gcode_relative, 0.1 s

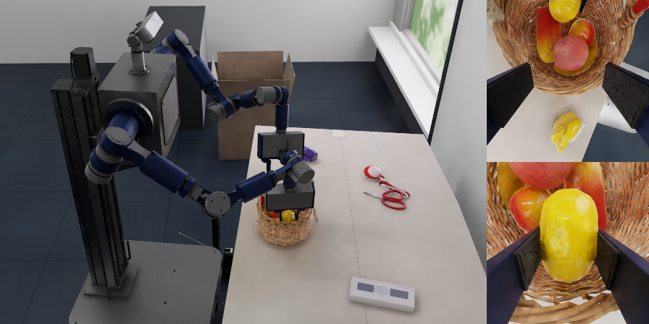R 499 -137 83, 1 21 -98, 99 16 4, 44. L 461 -13 155, 2 -33 -94, -93 -34 10, 70. Camera 504 -1558 1290, -9 82 -56, 99 11 0

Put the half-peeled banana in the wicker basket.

T1 G91 G1 X0.2 Y-2.2 Z-6.1 A-1.0 B-0.6 C-0.5 S2.7
T2 G91 G1 X-1.1 Y13.7 Z2.4 A0.2 B-0.7 C0.8 S69.5
